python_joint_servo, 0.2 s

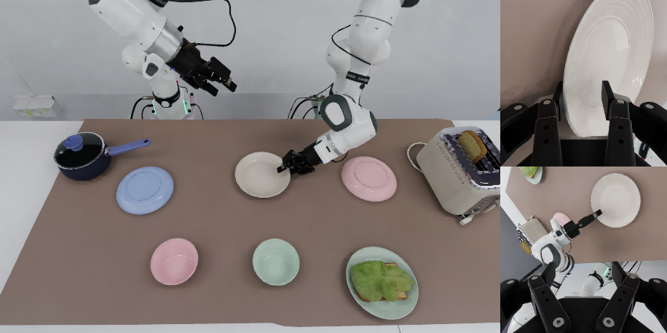R joints 39 -18 -19 -115 36 110 41, 438 -97 380, -3 67 -74, -48 -66 -57, 78. L joints 1 7 -29 -138 -76 142 37, 457 95 30, 5 -72 -70, 4 -69 72, 40. Camera 1054 -38 886, -59 1 -81, 1 100 1
right.servo_j([0.686, -0.311, -0.325, -2.011, 0.620, 1.914, 0.722])
right.gripper.move(0.078)
left.servo_j([0.013, 0.126, -0.501, -2.406, -1.319, 2.478, 0.638])
left.gripper.move(0.040)

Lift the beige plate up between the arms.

left.servo_j([0.009, 0.129, -0.495, -2.403, -1.316, 2.478, 0.627])
